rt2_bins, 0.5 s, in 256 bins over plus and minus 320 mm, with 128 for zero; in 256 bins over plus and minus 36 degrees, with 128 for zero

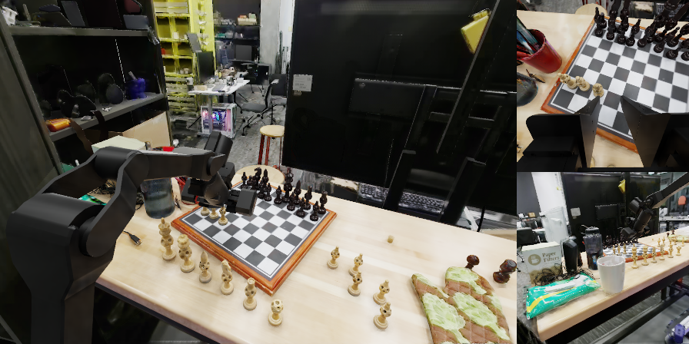R 499 58 108, 57 7 -82, 11 -99 0, 31. Camera 13 -218 524, 82 31 -48, 38 -93 4

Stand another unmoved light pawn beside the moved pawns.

0 128 133 128 128 128 134 164
